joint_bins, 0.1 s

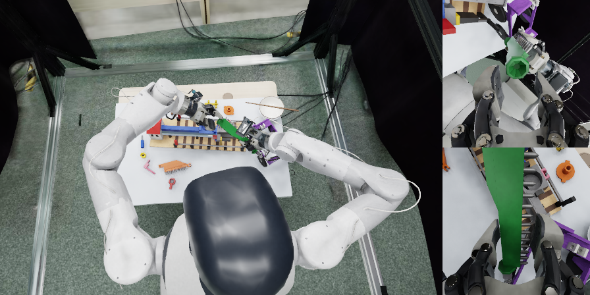R joints -5 -27 -16 -116 -13 0 31, 436 -105 137, 43 59 -69, 82 -57 2, 43. L joints -2 -68 27 -59 -90 17 -63, 481 0 214, -19 -81 -56, 39 -59 71, 43. Camera 9 16 1235, 33 -2 -94, -5 -100 0

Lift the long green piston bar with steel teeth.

128 128 128 128 128 128 128 0 127 129 128 128 128 129 127 90
